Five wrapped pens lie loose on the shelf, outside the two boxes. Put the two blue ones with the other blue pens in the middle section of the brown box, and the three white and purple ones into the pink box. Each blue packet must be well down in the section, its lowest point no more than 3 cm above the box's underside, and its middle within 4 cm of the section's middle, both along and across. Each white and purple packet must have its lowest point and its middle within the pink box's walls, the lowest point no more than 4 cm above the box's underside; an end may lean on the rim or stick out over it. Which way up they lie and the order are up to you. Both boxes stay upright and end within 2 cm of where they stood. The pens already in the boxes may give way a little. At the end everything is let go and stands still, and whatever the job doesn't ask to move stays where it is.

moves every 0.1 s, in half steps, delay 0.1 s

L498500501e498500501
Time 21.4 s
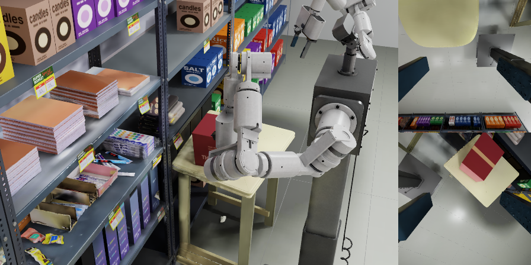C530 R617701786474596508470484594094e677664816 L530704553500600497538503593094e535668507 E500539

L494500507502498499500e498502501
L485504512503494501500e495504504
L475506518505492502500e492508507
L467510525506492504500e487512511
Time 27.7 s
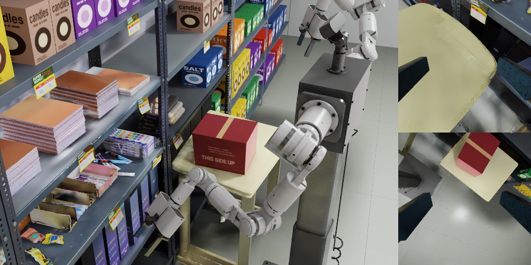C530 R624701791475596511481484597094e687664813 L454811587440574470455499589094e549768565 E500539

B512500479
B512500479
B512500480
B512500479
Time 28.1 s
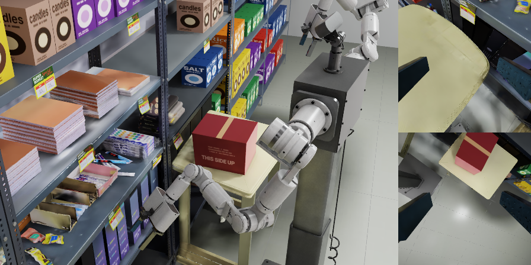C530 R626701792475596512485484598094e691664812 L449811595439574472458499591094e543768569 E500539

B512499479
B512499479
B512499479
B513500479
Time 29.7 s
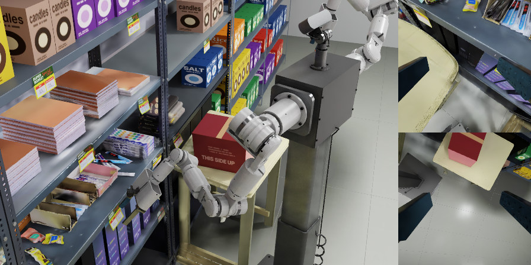C530 R638701796478596516500484599094e704664806 L431811629435574482473499596094e520768589 E500539

B513500479
B513499479
B512499479
B512499479
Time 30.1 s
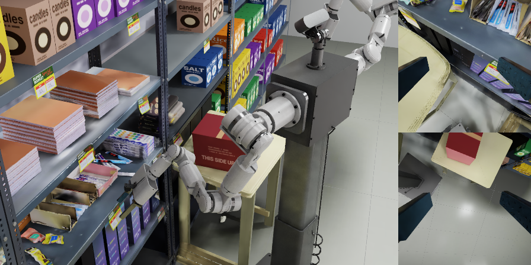C530 R640701797478596517504484599094e708664804 L428811638434574485477499597094e515768595 E500539

B512500479
B512500479
B513500479
B513500480
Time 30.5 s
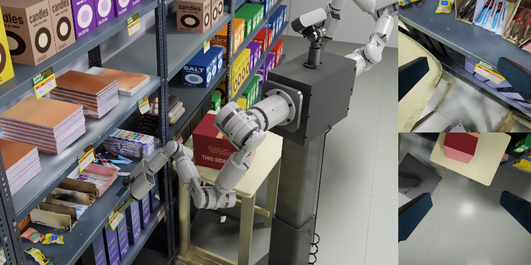C530 R643701798479596518508484598094e711664802 L425811648434574487480499598094e510768600 E500539

B513500479
B512500479
B512500479
B512500479
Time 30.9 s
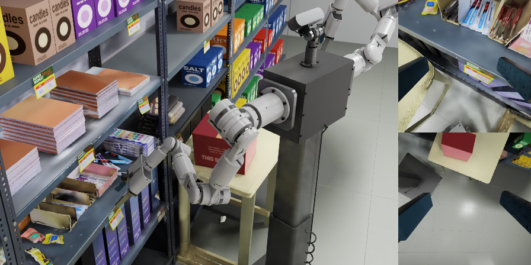C530 R646701798480596518512484598094e714664800 L422811657433574490484499599094e506768606 E500539

B513500479
B513500479
B513500479
B512500480
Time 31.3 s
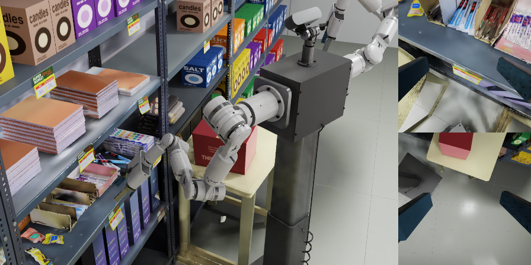C530 R649701799480596519516484597094e717664798 L419811666433574493488499599094e501768612 E500539

B512500479
B512500479
B513499479
B513499479
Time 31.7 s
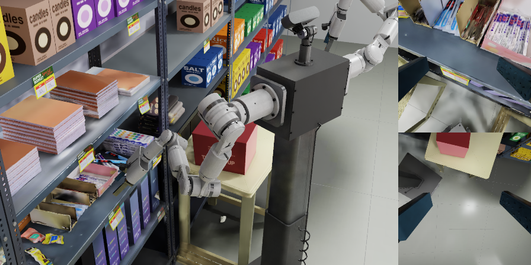C530 R652701799481596520519484597094e720664796 L418811675433574495492499600094e497768619 E500539

B513500479
B512500479
B512500479
B512500480
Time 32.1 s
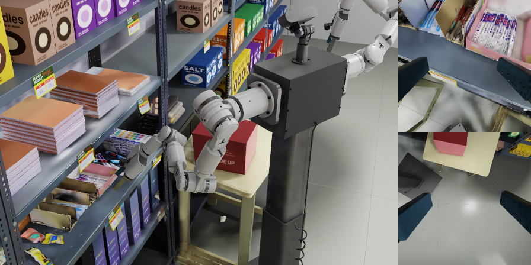C530 R655701799482596521523484596094e723664794 L416811685433574498496499600094e493768625 E500539

B513500480
B513500479
B513500479
B513500479
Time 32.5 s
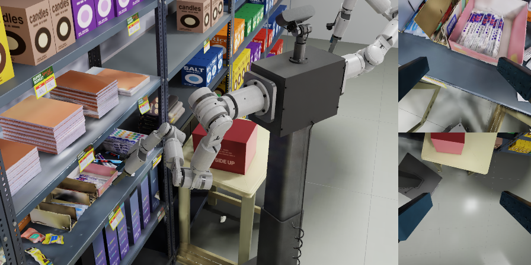C530 R658701800483596521527484595094e725664791 L415811695433574500500499600094e489768632 E500539

B512500479
B512500479
B512500479
B513500479
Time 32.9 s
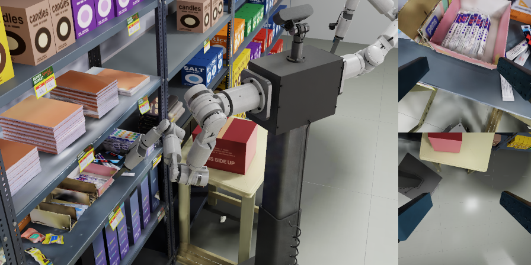C530 R661701800484596522531484594094e728664788 L414811704433574503504499600094e486768639 E500539

B513500479
B513500479
B513500479
B512500480
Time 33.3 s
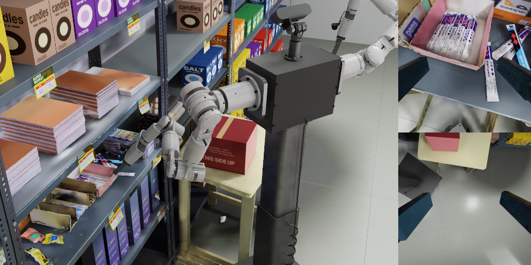C530 R664701800484596523534484593094e730664786 L413811714433574506508499600094e483768646 E500539

B512500480
B512500480
B513500479
B513500479
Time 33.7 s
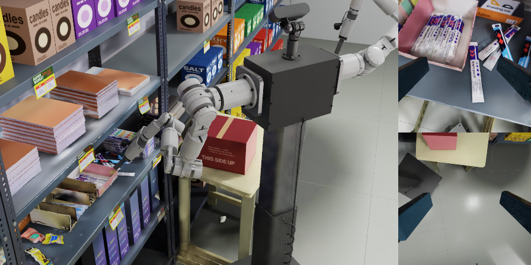C530 R667701799485596523538484591094e733664783 L413811723433574508511499599094e480768652 E500539

B513500479
B512500479
B512501479
B509501485
